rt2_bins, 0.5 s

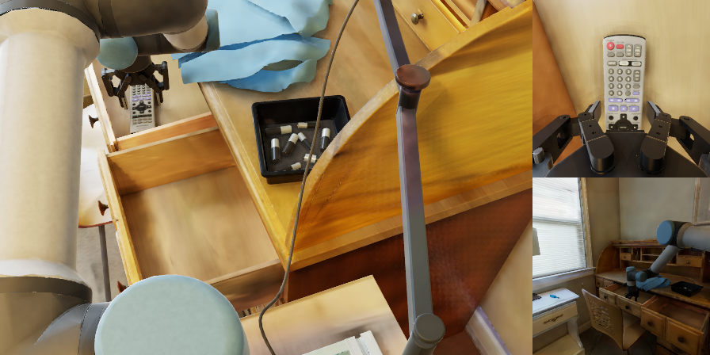R 776 -88 -108, -5 1 -100, -21 -98 0, 63. Camera -212 1 854, 57 -22 -79, -36 -93 0

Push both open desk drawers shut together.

0 124 132 190 122 122 98 65
